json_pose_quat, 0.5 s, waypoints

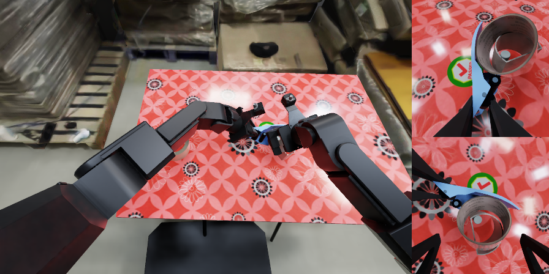R 478 -227 106, 44 -2 -90, 29 -94 16, 99. L 529 -153 50, 6 -80 -60, -100 -7 -1, 19. Base. Camera 214 27 576, 49 -3 -87, -2 -100 2
{"right": {"position": [0.478, -0.227, 0.106], "rotation": [0.048, 0.962, 0.160, 0.218], "gripper": 0.099}, "left": {"position": [0.529, -0.153, 0.050], "rotation": [0.304, 0.652, -0.611, 0.329], "gripper": 0.019}, "base": [0.000, 0.000, 0.000]}

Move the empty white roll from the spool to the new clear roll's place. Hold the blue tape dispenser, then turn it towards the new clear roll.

{"right": {"position": [0.480, -0.231, 0.103], "rotation": [0.051, 0.962, 0.158, 0.215], "gripper": 0.100}, "left": {"rotation": [0.304, 0.653, -0.611, 0.329], "gripper": 0.000}, "base": [0.000, 0.000, -0.001]}
